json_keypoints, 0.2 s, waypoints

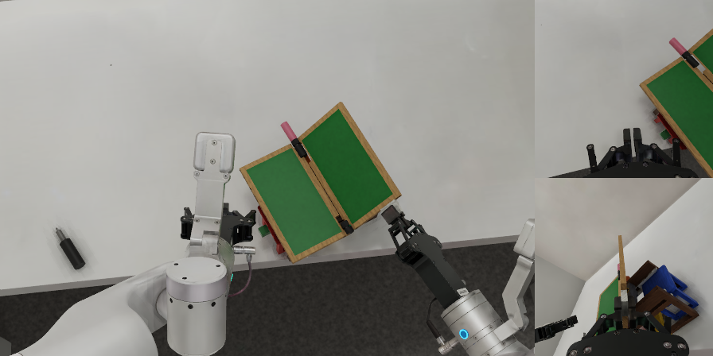R 503 -113 141, 90 42 -5, 24 -60 -77, 7. L 537 109 136, 66 -11 -74, -16 -99 0, 3. Camera 193 89 1060, 38 -5 -92, -12 -99 0
{"right": {"points": [394.6, -164.3, 147.1, 499.9, -105.4, 151.8, 506.4, -121.4, 131.2]}, "left": {"points": [458.1, 122.6, 225.2, 535.6, 97.7, 136.3, 539.4, 120.9, 136.2]}}

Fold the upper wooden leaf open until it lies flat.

{"right": {"points": [395.8, -169.3, 136.2, 502.1, -112.9, 140.0, 505.8, -122.3, 122.7]}, "left": {"points": [458.1, 122.5, 225.2, 535.6, 97.6, 136.3, 539.4, 120.9, 136.2]}}
